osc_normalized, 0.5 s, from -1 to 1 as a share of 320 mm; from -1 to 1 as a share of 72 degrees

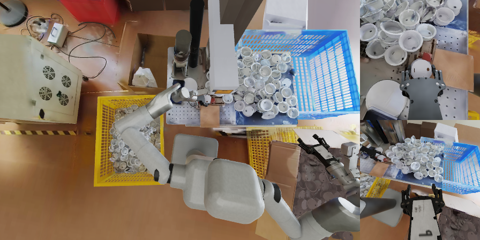R 263 -425 255, 76 31 -57, 40 -91 4, 70. L 445 57 31, 26 -65 -72, -93 -38 1, 65. Camera 155 177 947, 13 3 -99, 18 -98 0

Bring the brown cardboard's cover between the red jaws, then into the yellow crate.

[0.000, 0.000, 0.000, 0.000, 0.000, 0.000, -1.00, 0.000, 0.028, 0.136, 0.001, 0.001, -0.001, -0.49]
